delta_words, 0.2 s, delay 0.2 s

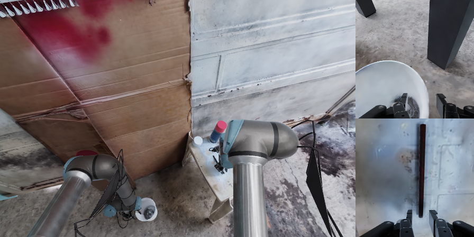R 238 1194 380, 6 95 -30, 91 7 41, 29. L -386 1446 148, 38 82 -42, -81 7 -58, 49. Camera 1663, -5 82 57, 100 6 0

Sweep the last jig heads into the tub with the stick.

R up 91 away 1 tipaway 0 open 1 L left 40 up 86 away 45 tipaway 0 close 1
